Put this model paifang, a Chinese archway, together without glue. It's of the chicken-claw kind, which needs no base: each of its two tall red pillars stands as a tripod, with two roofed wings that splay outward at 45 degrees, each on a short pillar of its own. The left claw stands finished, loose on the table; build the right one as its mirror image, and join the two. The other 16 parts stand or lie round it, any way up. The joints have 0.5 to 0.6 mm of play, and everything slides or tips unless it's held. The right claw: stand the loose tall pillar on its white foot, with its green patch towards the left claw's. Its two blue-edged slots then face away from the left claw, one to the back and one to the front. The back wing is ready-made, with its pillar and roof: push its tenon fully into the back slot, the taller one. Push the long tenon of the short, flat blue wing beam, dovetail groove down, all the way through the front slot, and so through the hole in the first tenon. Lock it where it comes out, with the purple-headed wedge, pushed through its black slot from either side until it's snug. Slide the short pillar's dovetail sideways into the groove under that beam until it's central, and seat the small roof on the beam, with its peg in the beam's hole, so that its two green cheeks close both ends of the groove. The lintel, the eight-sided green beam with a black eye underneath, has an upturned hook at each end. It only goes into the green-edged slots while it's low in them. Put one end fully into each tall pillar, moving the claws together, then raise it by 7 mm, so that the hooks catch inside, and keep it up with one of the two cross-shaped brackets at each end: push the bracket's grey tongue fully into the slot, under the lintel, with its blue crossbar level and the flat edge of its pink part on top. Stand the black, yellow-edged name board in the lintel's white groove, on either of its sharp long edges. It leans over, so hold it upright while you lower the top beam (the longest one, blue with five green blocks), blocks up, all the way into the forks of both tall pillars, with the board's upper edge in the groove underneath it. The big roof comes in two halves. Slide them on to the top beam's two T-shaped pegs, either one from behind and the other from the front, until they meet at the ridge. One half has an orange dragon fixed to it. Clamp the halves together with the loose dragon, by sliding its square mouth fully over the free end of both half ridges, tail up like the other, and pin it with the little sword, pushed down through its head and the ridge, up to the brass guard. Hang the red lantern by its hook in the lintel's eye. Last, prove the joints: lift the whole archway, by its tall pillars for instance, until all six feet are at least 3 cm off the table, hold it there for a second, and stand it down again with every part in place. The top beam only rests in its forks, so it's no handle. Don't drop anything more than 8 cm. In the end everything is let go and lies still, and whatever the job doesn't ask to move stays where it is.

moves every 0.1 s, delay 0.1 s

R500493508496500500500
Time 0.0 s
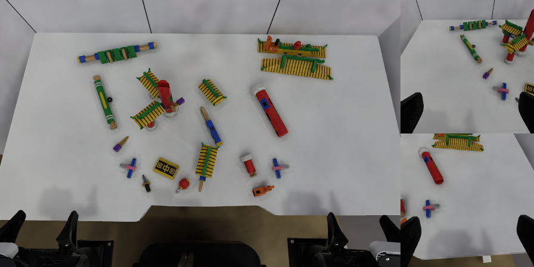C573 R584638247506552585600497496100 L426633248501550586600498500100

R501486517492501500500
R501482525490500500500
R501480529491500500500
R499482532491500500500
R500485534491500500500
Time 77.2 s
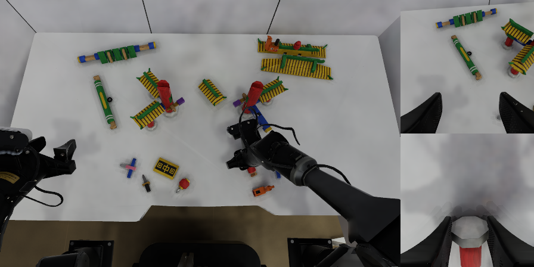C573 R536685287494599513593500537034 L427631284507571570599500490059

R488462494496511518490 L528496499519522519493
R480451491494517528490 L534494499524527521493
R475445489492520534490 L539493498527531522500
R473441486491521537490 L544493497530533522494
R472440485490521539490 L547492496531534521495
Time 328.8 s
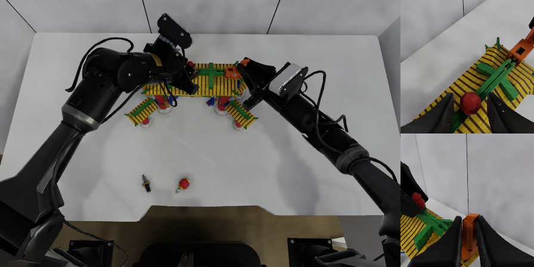C573 R525624329430502572572503570014 L497629329549574546570497429034

L502496502502499499466
L503496502502500499466
L503496502502500498481
L502497502502500498481
L502497501502500499481
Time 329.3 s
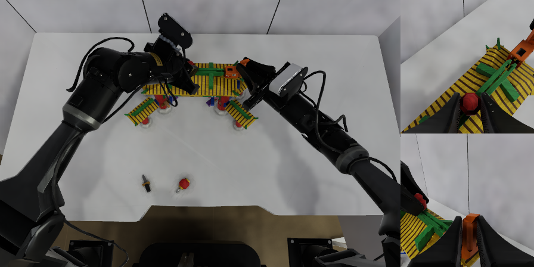C573 R524624329430502571571503570014 L497629329549573547570498429020

L502497501
L501497500
L501497500
L501497500
L501498500
L500498500
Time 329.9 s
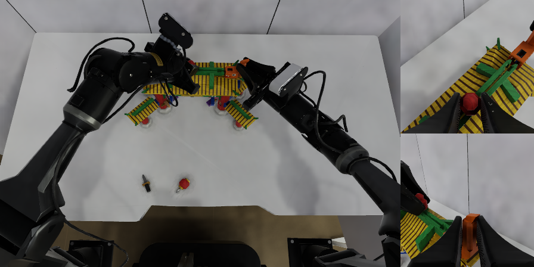C573 R524624329430502571571503570014 L497629330549573547570499429020

L500498500
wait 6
L500499499
L500499498
L500499498
L500499497
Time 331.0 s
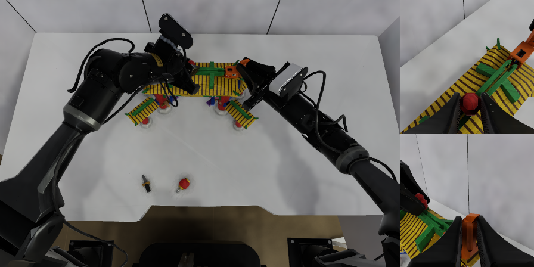C573 R524624329430502571571503570014 L497629329550572548570499429020

L500499498
L501499498
L501499498
L501499498
L501499498
hold
L501499499499500499514
L500499499499500499509
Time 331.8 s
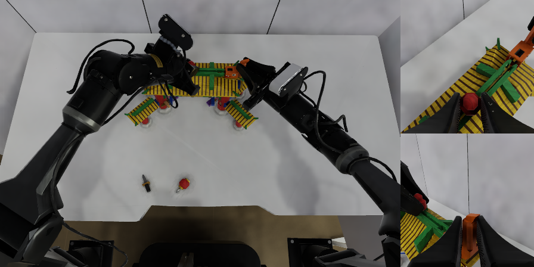C573 R524624329430502571571503570014 L497629329550572548570499429022

L500499499499500500506
L499503500
L498507501
L498508500
L498509500
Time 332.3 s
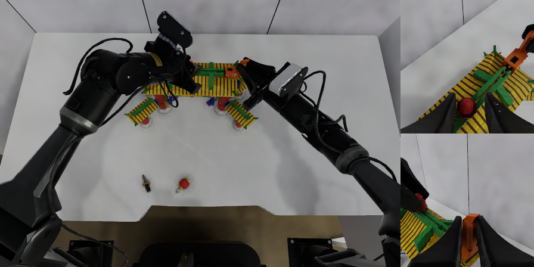C573 R524624329430502571571503570014 L498626329551570549570498429029

L498507500
L498504501
L498501501
L498500501
L498500501500500500471
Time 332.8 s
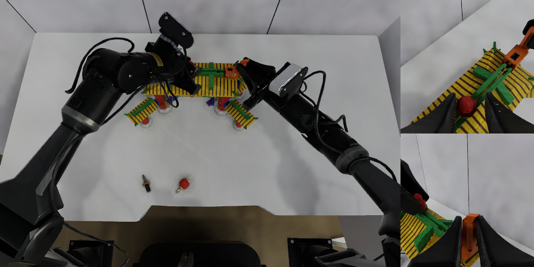C573 R524624329430502571571503570014 L498627329551572547570498429029

L498501501501500500471
L499501500501500500481
L500501500500500500481
L500501500500500500481
hold
L500501498
L500501498
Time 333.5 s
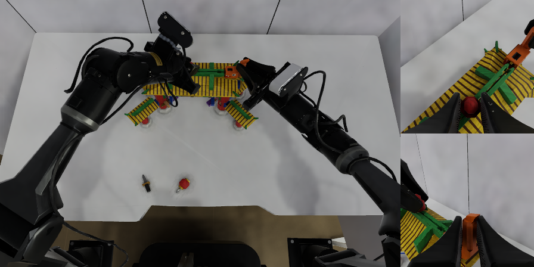C573 R524624329430502571571503570014 L497627329550572548570498429020

L500501497
L500501497
L500501497
L501501498
L501501498
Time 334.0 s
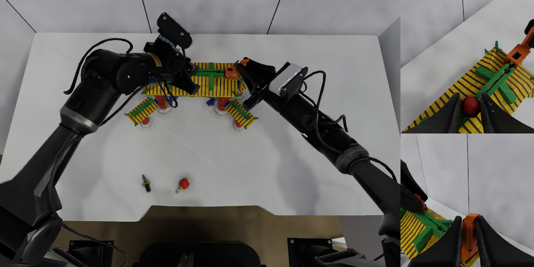C573 R524624329430502571572503570014 L497627328550572548570498429020

L501501498
L501501498
L501501498
L500501498
L500501498
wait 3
R500500499
R500500498502500500490 L500501498
R500500497 L500501498
R500500496503500500490
R499503495 L500501499
R499503495502500499490 L500501498
R500503495
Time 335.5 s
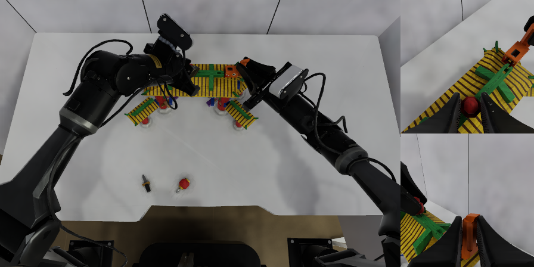C573 R524623329430499572572500570014 L497627328551572548570498429020

R500503495502500500490
R500502496
R500502496
R500502497
R500503498
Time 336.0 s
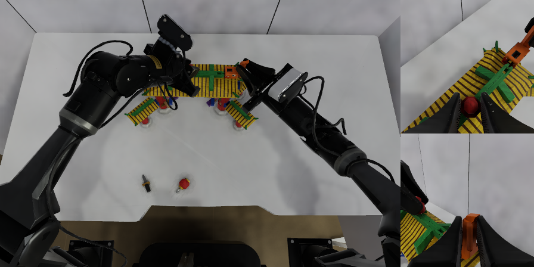C573 R524623328430497572572498570014 L497627328551572548570499429020

R500503498
R500503498
R500502498
hold
hold
hold
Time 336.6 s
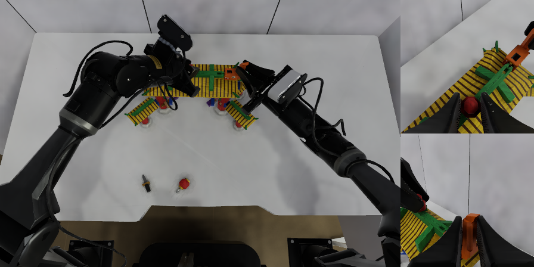C573 R524624327430498572572499570014 L497627328551572548570499429020

hold
R500499499
R500499498
R500498498
R499498499
R499497499
R498497499
R498497500
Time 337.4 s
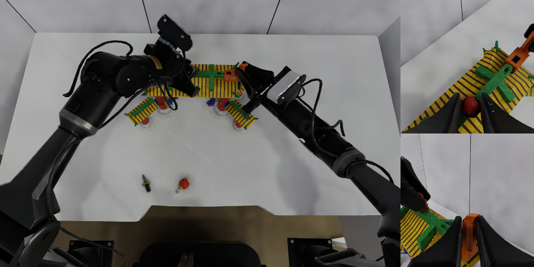C573 R524625327430498571571499570014 L497627328551572548570499429020

R497498500
R496498500
R495498500
R495499501
R494499501
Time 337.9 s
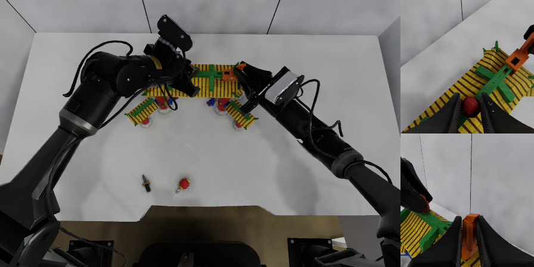C573 R522624327430497572572499570014 L497627328551572548570499429020

R492499501
R490499501
R489500501
R489500501
R489500501
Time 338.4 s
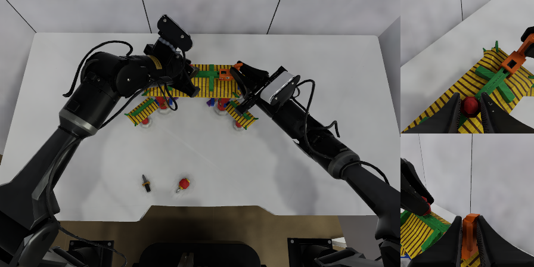C573 R520624327431498572572499569014 L497627327551572548570499429020

R489500501
R491500501
R493500501
R495501501
R495501501
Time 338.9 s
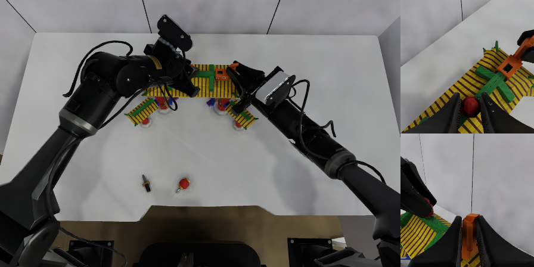C573 R518624327431498572572499569014 L497627327551572548570499429020

R497500501
R498500500
R498500500
R498500500
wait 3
R501500501500500500519 L501500500500501500519
R503500502500501500519 L501500500500501500519
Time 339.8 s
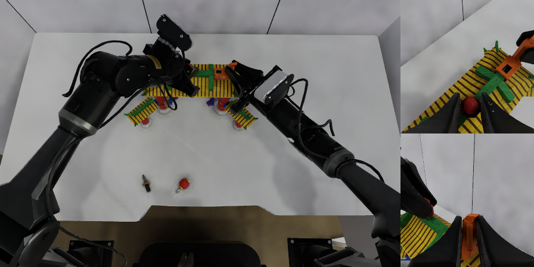C573 R518624327431498572572499569017 L497627328550572548570498429023

R504501502500501500514 L501499501501501500515
R506502502 L501495504
R513503495 L495486499503499499500
R520503487 L488479494503499499500
R524503480 L483473489503499499500
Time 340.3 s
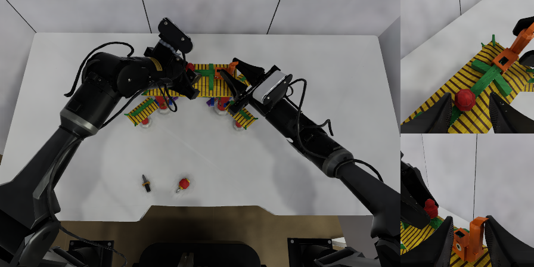C573 R518624326430498571571499570031 L497628326550573546570497428038

R528501478 L480470486
R534501477498509495507 L480483480503508506500
R541503476495517490507 L481497474504516513500
R552507473491524485510 L480515465506526521500
R562510471488528482507 L479524458507533526500
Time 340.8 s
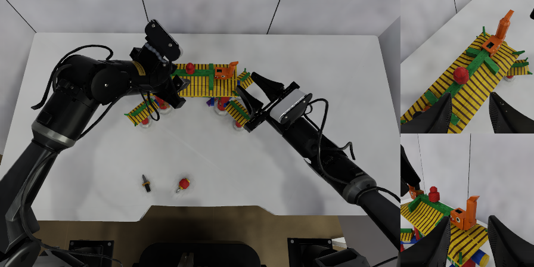C573 R530623316439505579579494561041 L490624316548577541558507419038

R566514467484528483510 L478530455507536528500
R567516465481526485508 L477532455508538529500
R567517463477524490511 L477535455509538530505
R565517462475522493507 L476537456509538530505
R565517461472522496505 L476539457509538530500
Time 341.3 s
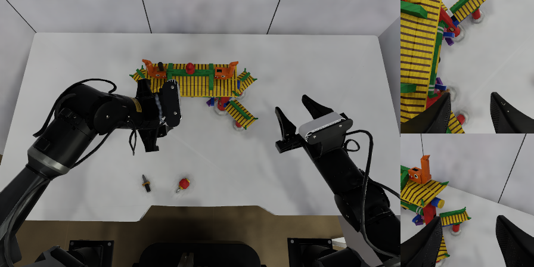C573 R555626302471535589593488534058 L482640296532591525501526403042

R565513461471522498500 L475540458509538530500
R558511463472519501500 L476542459509538529500
R549511464474517504500 L477543461509538528500
R535510471480512505500 L479544463510538527500
R525508477484509505500 L480545463510538527500
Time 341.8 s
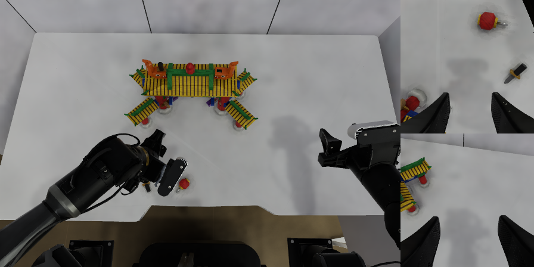C573 R577629291493563577599495512060 L474657277507598520446520418042

R513505485491505504500 L482543468509535524500
R506504491495503502500 L485540473508531521500
R503504495497501501500 L490531482507523515500
R502503496 L494525488506517511500
R502503496 L498515495504509506500
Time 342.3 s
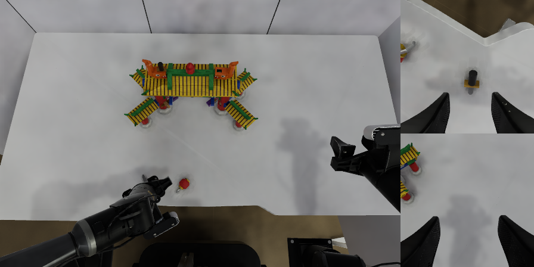C573 R581629287495570571600499507060 L466676262486594530411501454042

R502503496 L500507500502504502500
R502503497 L502502503
R501502498 L502500503
R500502499 L501500503
L501500503
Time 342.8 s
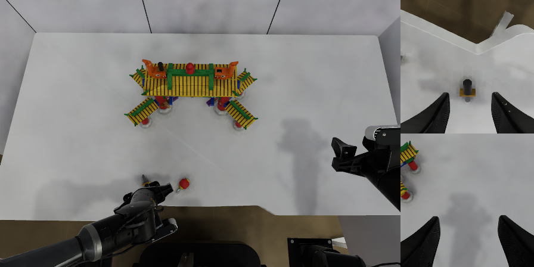C573 R581630286495571570600500506060 L466677261485594531410500456042

L501500503
L501500503
hold
hold
hold
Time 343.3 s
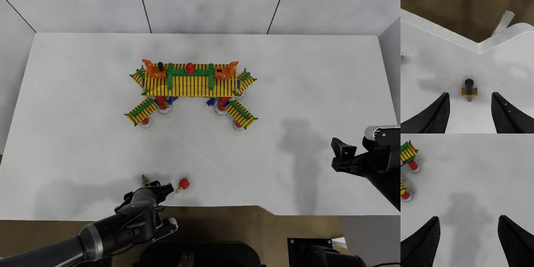C573 R581630286495571570600500506060 L466677262485594532410500457042

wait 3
L500504501
L500509502
L499515504
L497519505
L496517504
L496513503
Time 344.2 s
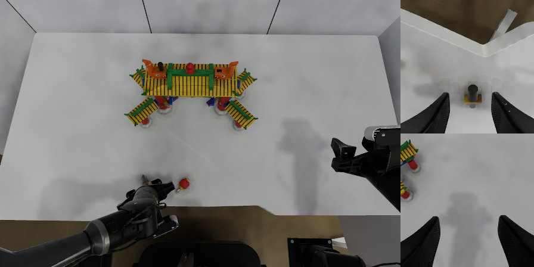C573 R581630286495571570600500506060 L466683264486594532409500458042

L497508501
L497505500
L497503499
L497503498
L497502498500499501460
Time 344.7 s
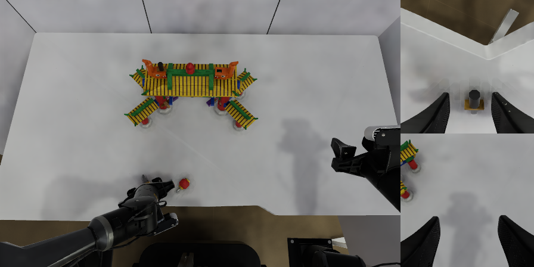C573 R581630286495571570600500506060 L466684265486594532409501458042

L497502498500499501460
L497502498500499500473
L499501499500500500490
L499501499500500500490
L499501499499500500490
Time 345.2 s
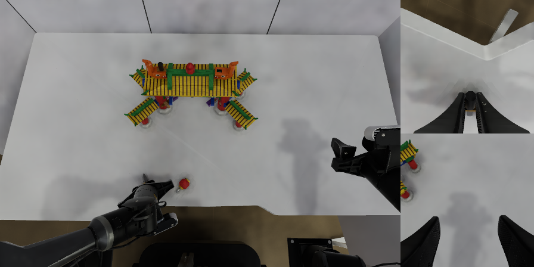C573 R581630286495571570600500506060 L466685265485593532410501457010

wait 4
R492502505500499506500 L500492499
R483504511500498512500 L501485499
R472507519499497520506 L505467505501494495490
R465510525498496526506 L510451513503488490490
R458512530498495530506 L519435524505478481490
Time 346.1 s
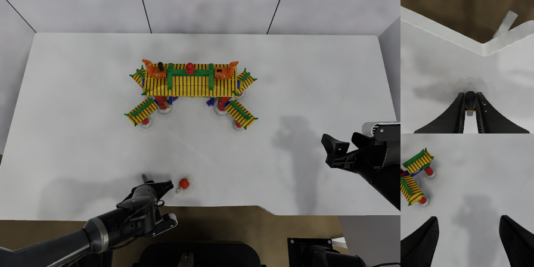C573 R573631290480569570598519510065 L467678265489594532412505454010

R455512532498495533500 L524427530506471475490
R455510532499495533500 L528424535506466470490
R456509531499495532500 L530425537506463467490
R460508526499495528500 L531429538506462466490
R465505522499495525500 L531431538506461465490
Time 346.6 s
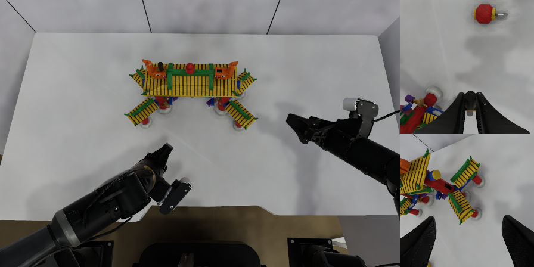C573 R557636301450556565581558513068 L477653278507592539443536426010

R473504517500496519500 L530436539506460465490
R478504513500496514500 L530441539506460465490
R485503506500496509500 L530446540506460465490
R491502502500497505500 L531447541507461464490
R494501499499497502500 L533450542508462463490
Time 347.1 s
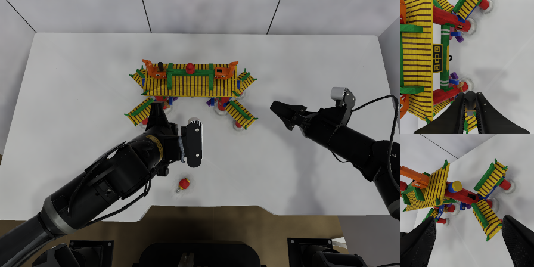C573 R548637308437544565566574514068 L490630296521580557519553418010

R495501499499497501500 L534452541509462463490
R496502498 L533456541509462463490
R496502498 L532458541509461463490
R496501499 L531463540509461463490
R498500499 L529468539509461463490
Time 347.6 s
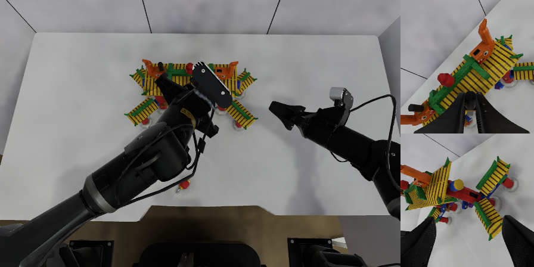C573 R548638307436544563565575514068 L504617314518562576579537451010

R499500500 L523477534508464467490
L519483531507467470490
L513492523506474477490
L509499516505480482490
L503500508504488489490
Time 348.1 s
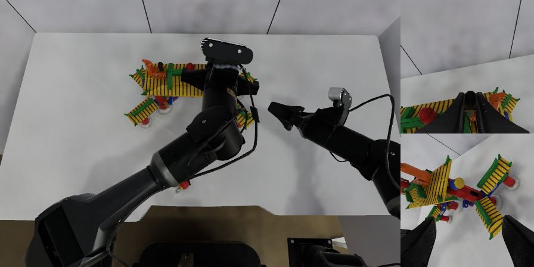C573 R547638307435544563564575514068 L512616326505552585599509489010

L500498503504494493490
L498493500503497496490
L499492499502498497491
L499492499
L500492499
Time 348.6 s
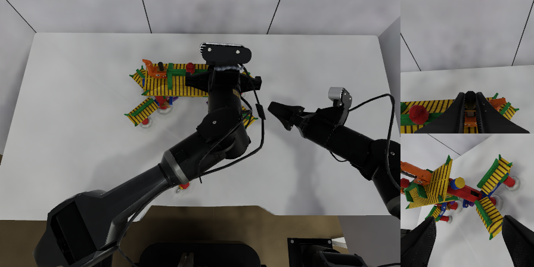C573 R547638307435543563565575515068 L513619327501550587600503497010

L499492499
L499492499
L499492499
L500492499
L500493499
L499495500
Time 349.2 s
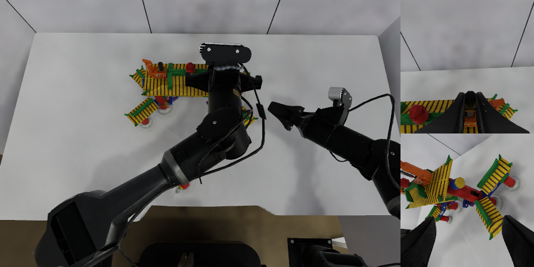C573 R547638307435543563565575515068 L513617327502549587600501498010

L499498500
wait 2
L500501501501500502490
L501504502500499504490
L501504502500499504490
L501505501
